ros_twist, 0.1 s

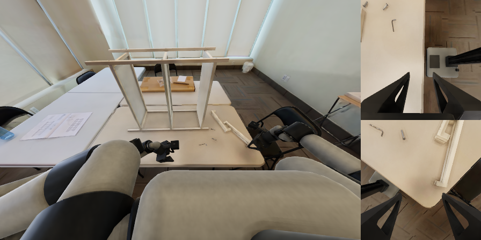R 400 -381 140, 25 21 -95, 64 -77 0, 89. L 326 111 111, 2 -57 -82, -100 -2 0, 52. Base. Camera 65 60 677, 70 1 -71, 0 -100 0

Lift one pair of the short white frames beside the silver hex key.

right_twist: {linear: {x: 0.000, y: 0.000, z: 0.000}, angular: {x: 0.00, y: 0.00, z: 0.00}}
right_gripper: {position: 0.089}
left_twist: {linear: {x: 0.000, y: 0.000, z: 0.000}, angular: {x: 0.00, y: 0.00, z: 0.00}}
left_gripper: {position: 0.051}
cmd_vel: {linear: {x: 0.047, y: -0.012}, angular: {z: 0.00}}
